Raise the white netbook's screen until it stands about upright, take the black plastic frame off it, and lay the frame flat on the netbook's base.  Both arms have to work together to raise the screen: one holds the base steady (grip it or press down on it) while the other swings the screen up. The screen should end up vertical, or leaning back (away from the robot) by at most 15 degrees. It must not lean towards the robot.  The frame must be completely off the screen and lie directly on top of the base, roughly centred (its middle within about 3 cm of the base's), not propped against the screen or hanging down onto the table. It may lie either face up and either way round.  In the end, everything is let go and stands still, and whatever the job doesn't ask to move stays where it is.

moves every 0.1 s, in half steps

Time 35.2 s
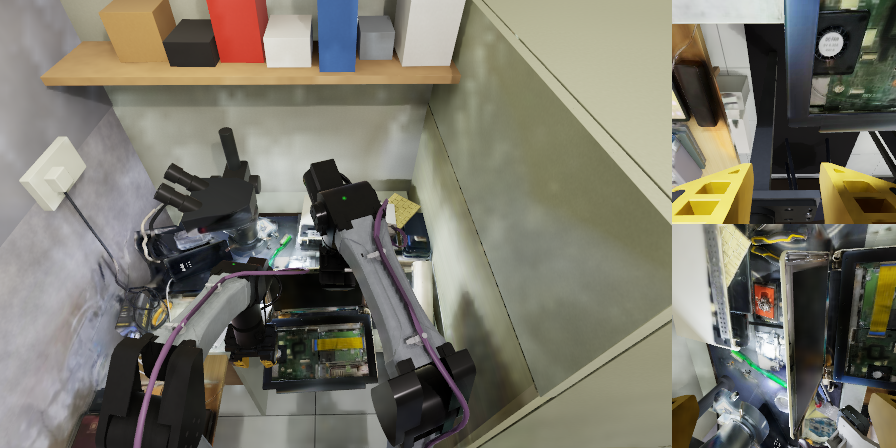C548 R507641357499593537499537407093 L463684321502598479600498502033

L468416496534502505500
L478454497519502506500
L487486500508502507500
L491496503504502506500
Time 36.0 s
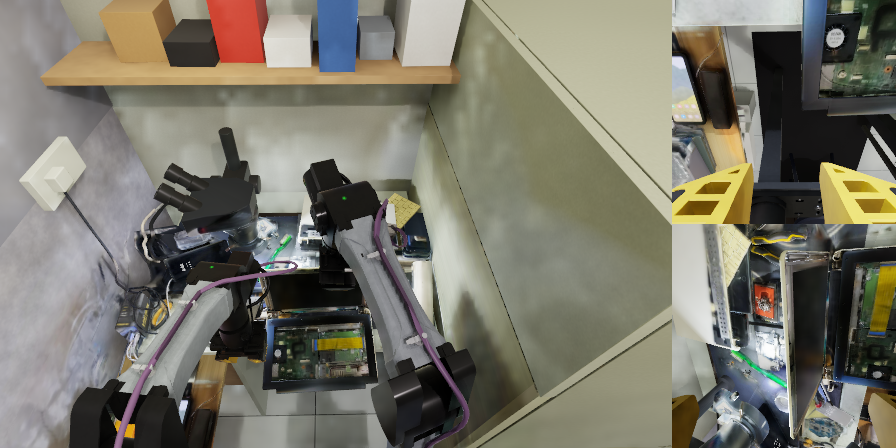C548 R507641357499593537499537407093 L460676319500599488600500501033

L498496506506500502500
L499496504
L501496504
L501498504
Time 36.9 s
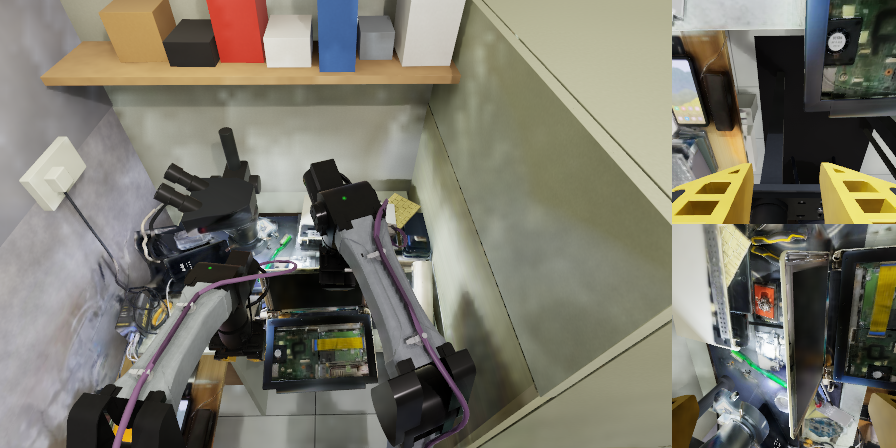C548 R507641357499593537499537407093 L460676320499600490600501501033

hold
hold
hold
hold
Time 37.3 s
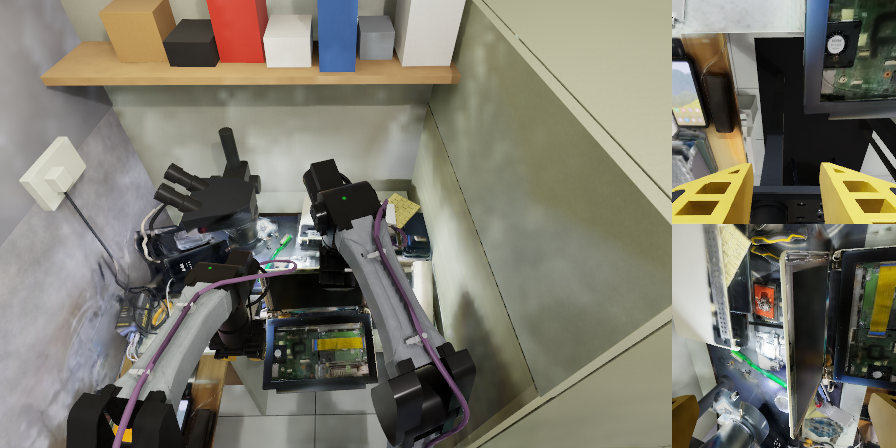C548 R507641357499593537499537407093 L460676320499600491600501501033

hold
hold
hold
hold
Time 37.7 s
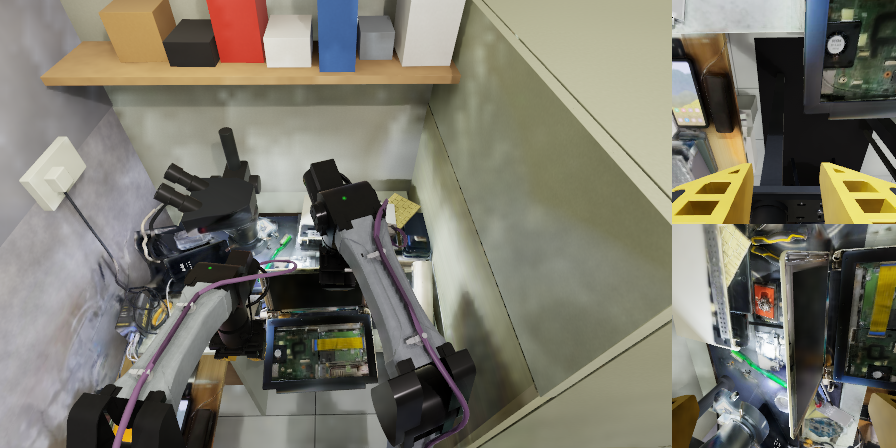C548 R507641357499593537499537407093 L460676320499600491600501501033

hold
hold
hold
hold
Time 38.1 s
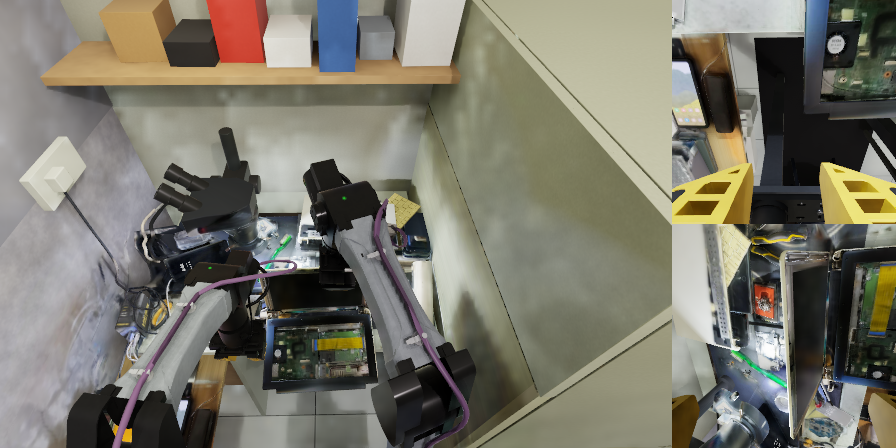C548 R507641357499593537499537407093 L460676320499600491600501501033

hold
hold
hold
hold
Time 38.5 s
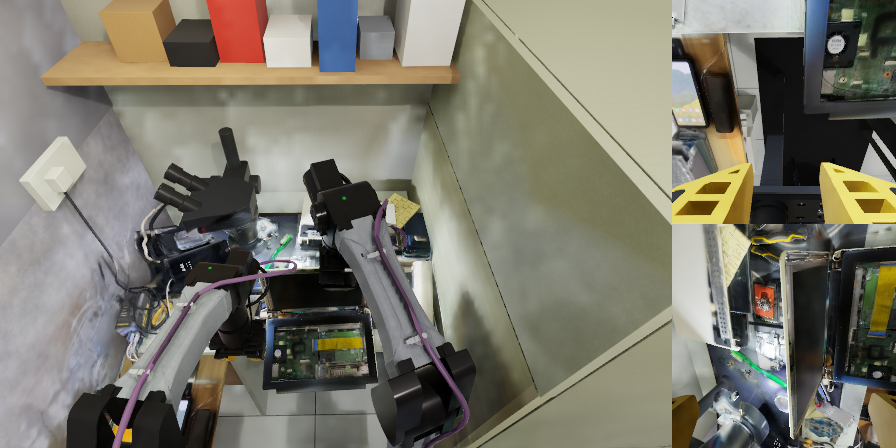C548 R507641357499593537499537407093 L460676320499600491600501501033

done
